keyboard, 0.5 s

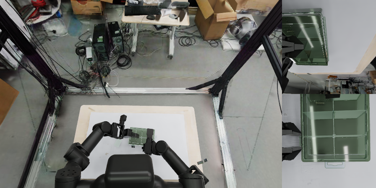R 57 1305 213, 1 100 3, 99 -1 -11, 26. L -26 1272 312, 76 64 -5, 64 -77 -6, 0. Camera 1329, 0 88 47, 100 0 0

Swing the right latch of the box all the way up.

R> a1 r1 j4 z40
